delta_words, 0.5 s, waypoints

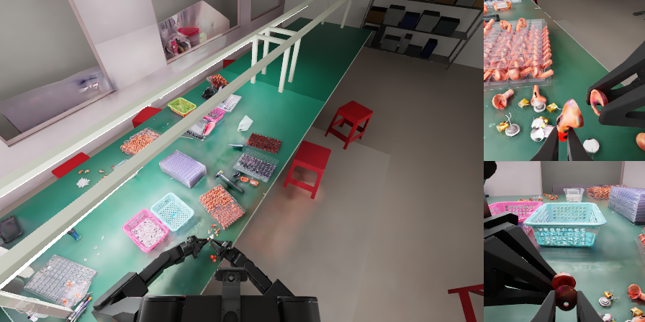R -138 1149 446, -82 -3 57, 57 1 82, 14. L -175 1165 459, 80 27 54, 56 1 -83, 6. Camera 1215, 1 75 66, 100 -1 0

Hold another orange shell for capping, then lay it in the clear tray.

R left 5 down 1 away 5 tipaway 0 close 5 L right 0 tipaway 0 close 6
